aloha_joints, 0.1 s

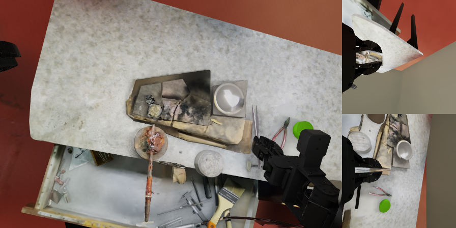R joints -112 -93 123 -135 -115 38 -44, 376 -300 98, 49 7 -87, 18 -98 2, 10. L joints 2 59 14 -87 163 61 48, 440 333 160, 49 -68 -54, 38 -39 84, 31. Camera 310 72 743, 14 -17 -98, 19 -96 20
[0.027, 1.028, 0.236, -1.523, 2.844, 1.058, 0.829, 0.29, -1.955, -1.615, 2.140, -2.363, -2.014, 0.666, -0.774, 0.09]

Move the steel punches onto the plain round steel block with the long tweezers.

[0.027, 1.028, 0.236, -1.523, 2.844, 1.058, 0.829, 0.29, -1.926, -1.552, 2.172, -2.229, -1.929, 0.558, -0.671, 0.07]
